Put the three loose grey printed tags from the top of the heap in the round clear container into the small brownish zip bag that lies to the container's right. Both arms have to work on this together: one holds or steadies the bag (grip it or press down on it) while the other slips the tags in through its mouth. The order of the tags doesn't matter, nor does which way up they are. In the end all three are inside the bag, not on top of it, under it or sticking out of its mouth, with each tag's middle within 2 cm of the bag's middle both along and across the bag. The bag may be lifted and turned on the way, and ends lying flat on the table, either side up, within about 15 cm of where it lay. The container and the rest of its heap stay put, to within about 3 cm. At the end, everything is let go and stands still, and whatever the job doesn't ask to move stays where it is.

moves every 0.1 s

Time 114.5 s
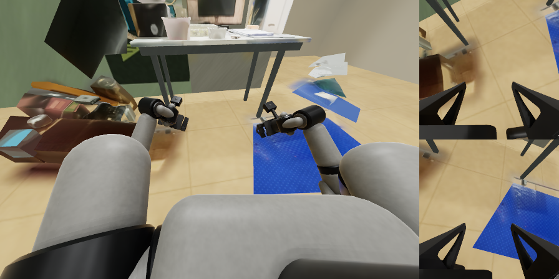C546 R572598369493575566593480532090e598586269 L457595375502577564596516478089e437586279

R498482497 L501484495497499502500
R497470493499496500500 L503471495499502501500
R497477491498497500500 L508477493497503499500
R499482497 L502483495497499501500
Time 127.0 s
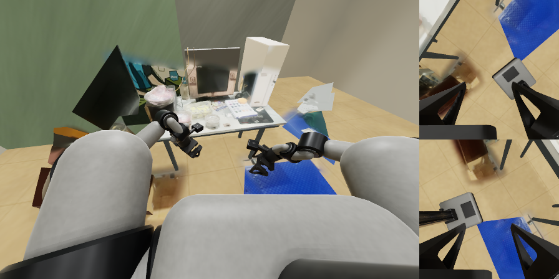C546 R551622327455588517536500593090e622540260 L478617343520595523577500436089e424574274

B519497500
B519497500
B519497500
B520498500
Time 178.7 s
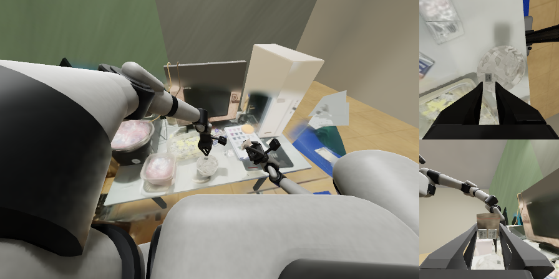C547 R544604339424436510505510599042e598596256 L499638350506598480483482403024e462528304

L499505500500500504500
L498505499
L500505499
L500506499
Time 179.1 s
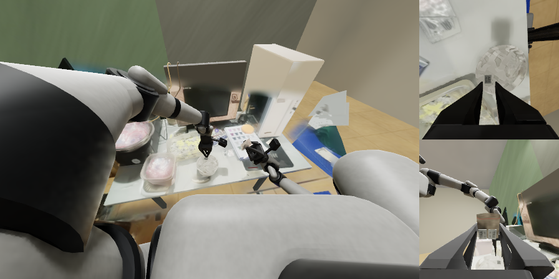C547 R544604339424436510505510599042e598596256 L499640350503598480483481403024e464529305

L499507499
L500504500
hold
L500498502
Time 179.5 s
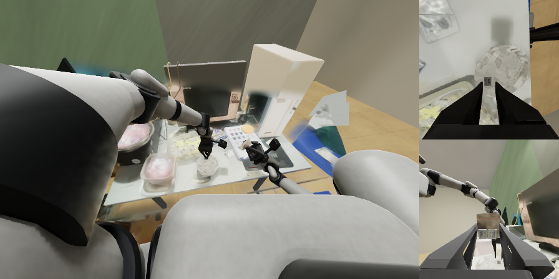C547 R544604339424436510505510599042e598596256 L499642349503598480483481403024e464531305

L500498502
L500498501
L500498501
L500498501
L500498501
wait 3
L499501500501501500500
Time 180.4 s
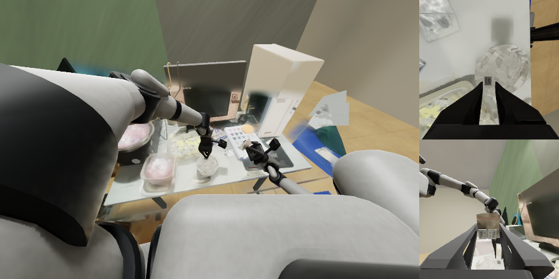C547 R544604339424436510505510599042e598596256 L499642350503598480483481403024e464531305

L499504500502501500500
L499505499503501500500
L499507497503501500500
L499508495503501501500
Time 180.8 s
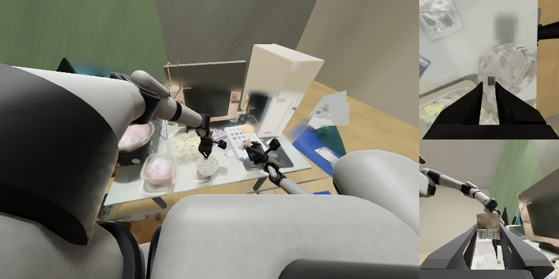C547 R544604339424436510505510599042e598596256 L498644351502599486483486402024e464531305

L499508495
L500506495501501500500
L500504496
L500502497
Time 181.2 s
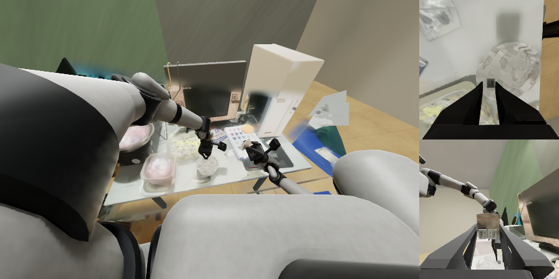C547 R544604339424436510505510599042e598596256 L498646350501599488482488402023e464532305

L500501496
L500501497
L500501497
L500500497
hold
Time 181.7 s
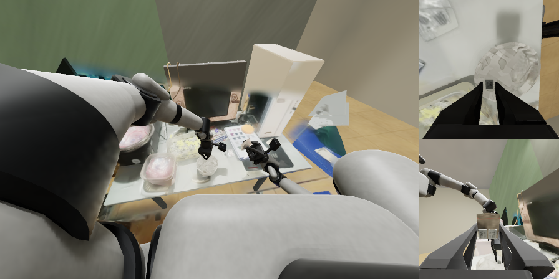C547 R544604339424436510505510599042e598596256 L498646350501599487482488402023e463532305

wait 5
L500500500
L500501500
L500502500
L501503499
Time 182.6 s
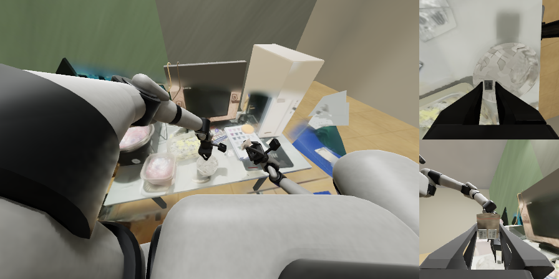C547 R544604339424436510505510599042e598596256 L498647349502599487482488402023e463532305

hold
L499501501
hold
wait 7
L500500500500500500495
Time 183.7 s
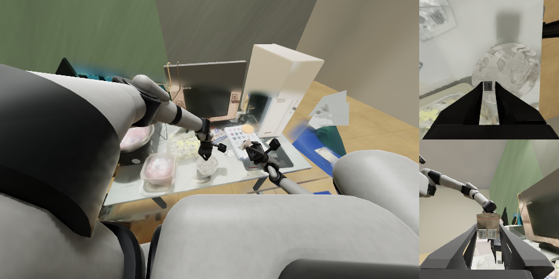C547 R544604339424436510505510599042e598596256 L498647349501599487482488402023e463533305

L500500500500500500495
L500500500500500500495
L500500500500500500495
L500500500500500500495
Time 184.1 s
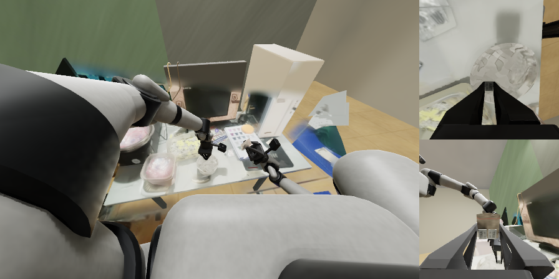C547 R544604339424436510505510599042e598596256 L498647349501599487482488402015e463533305

L500501500500500500495
L500501500500500500495
L500501500500500500495
L500501499500500500495
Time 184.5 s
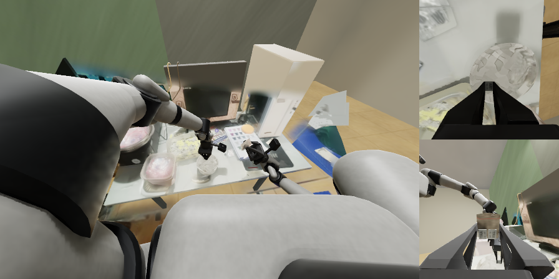C547 R544604340424436510505510599042e598596256 L498647349501599487482488402014e463533305

L500501499500500500509
hold
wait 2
L500493500
L500485501
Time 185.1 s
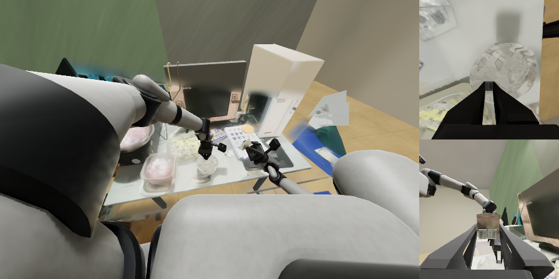C547 R544604340424436510505510599042e598596256 L498647349501599487482488402014e463532305

L504468501499498493500
L507454502499496487500
L512445503499495484500
L520442502500496484500
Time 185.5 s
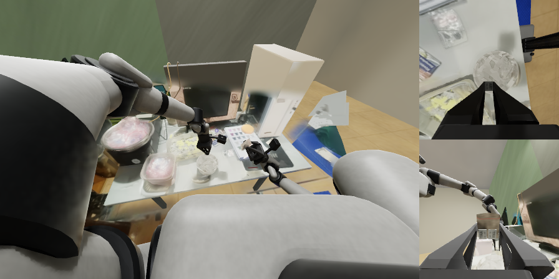C547 R544604339424436510505510599042e598596256 L501631349518597486485488402014e456523301

L530444498500496483500
L534447497499496483500e481483487
L538451496499497483500e484489490
L537455495498496484500
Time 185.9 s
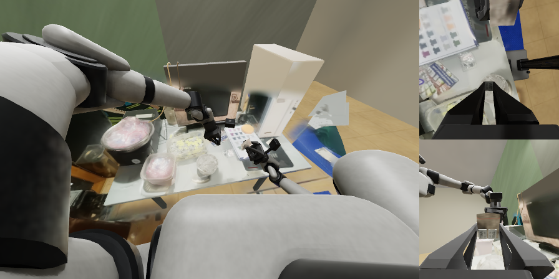C547 R544604340424436510505510599042e598596256 L517612347542590486487490401014e449517297

L540460492498496484500
L543460495499496484500
L548460496500497483500
L549464493499497483500
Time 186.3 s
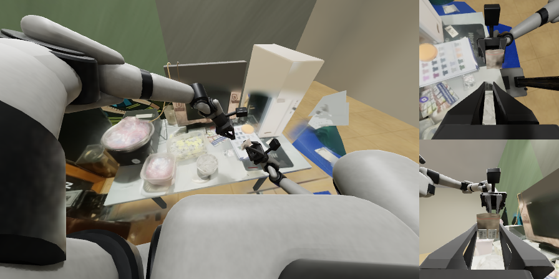C547 R544604340424436510505510599042e598596256 L533597345561578487491490401014e448516296

L545473492499497485500
L537483492499498487500e498514507
L531488493499499489500e498515507
L521491494499499493500
